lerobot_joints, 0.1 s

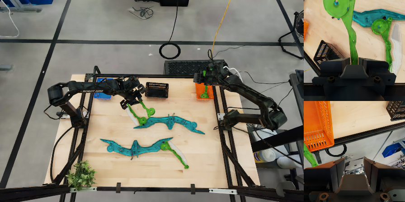R joints -57 64 42 -25 -4 35, 257 -278 155, 52 42 -74, -12 90 42, 32. L joints 25 94 60 -26 8 -99, 123 85 108, 5 -52 -85, -48 74 -47, 17. Camera -299 12 1035, 42 0 -91, 1 -100 1
{"right_j1.pos": -56.8, "right_j2.pos": 64.4, "right_j3.pos": 41.6, "right_j4.pos": -24.5, "right_j5.pos": -3.7, "right_j6.pos": 35.3, "right_grip.pos": 40, "left_j1.pos": 24.8, "left_j2.pos": 94.2, "left_j3.pos": 60.2, "left_j4.pos": -26.3, "left_j5.pos": 8.4, "left_j6.pos": -98.6, "left_grip.pos": 21}

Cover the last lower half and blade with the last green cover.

{"right_j1.pos": -60.9, "right_j2.pos": 70.4, "right_j3.pos": 45.4, "right_j4.pos": -28.5, "right_j5.pos": -0.7, "right_j6.pos": 27.7, "right_grip.pos": 42, "left_j1.pos": 24.1, "left_j2.pos": 98.1, "left_j3.pos": 63.7, "left_j4.pos": -34.2, "left_j5.pos": 5.6, "left_j6.pos": -100.4, "left_grip.pos": 0}
